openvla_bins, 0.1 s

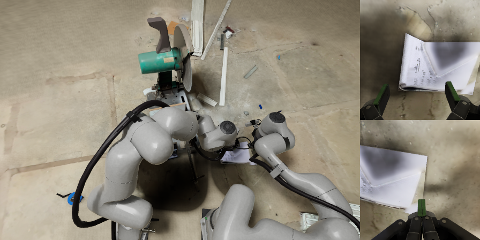R 435 165 1244, 0 52 86, 93 -30 19, 0. L 268 181 1240, 17 43 89, 96 -29 -4, 91. Camera 1233, 2 -48 -87

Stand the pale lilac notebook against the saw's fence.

129 129 129 128 128 129 1 128 129 129 128 128 128 255
